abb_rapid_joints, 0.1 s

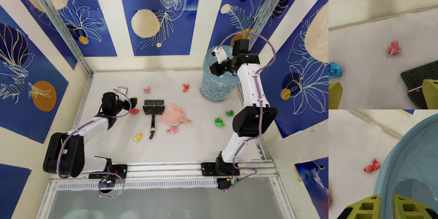R joints -6 107 113 -56 -25 -30, 487 -279 278, 62 36 -70, 55 -83 5, 8. L joints -10 79 36 18 9 4, 401 209 146, 85 -30 -43, -33 -95 1, 84. Camera -108 -5 846, 51 0 -86, -2 -100 -1
T_ROB_R: MoveAbsJ [-5.5,107.1,113.5,-56.4,-24.9,-30.1], vmax, fine, tool0;
T_ROB_R: g_MoveTo 7.8;
T_ROB_L: MoveAbsJ [-9.7,79.2,35.9,18.5,8.7,3.7], vmax, fine, tool0;
T_ROB_L: g_MoveTo 83.5;

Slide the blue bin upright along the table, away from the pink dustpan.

T_ROB_R: MoveAbsJ [-8.5,115.4,124.2,-59.9,-26.2,-31.0], vmax, fine, tool0;
T_ROB_R: g_MoveTo 0.0;
T_ROB_L: g_MoveTo 82.3;
